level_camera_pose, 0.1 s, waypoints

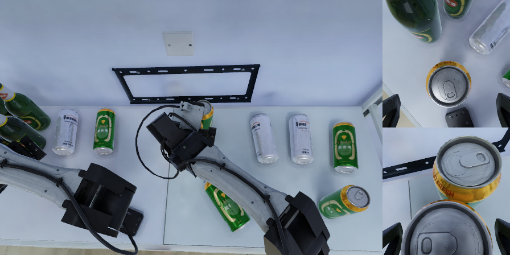R -26 654 343, 13 68 72, 98 3 -20, 98. L -470 583 201, -30 92 26, 66 0 75, 98. Camera 787, -4 88 47, 100 5 0
R494663336513568572598503480098 L383646300470592526566500575098

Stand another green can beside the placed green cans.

R495654330515568571598501478098 L383646300470591526566500575098
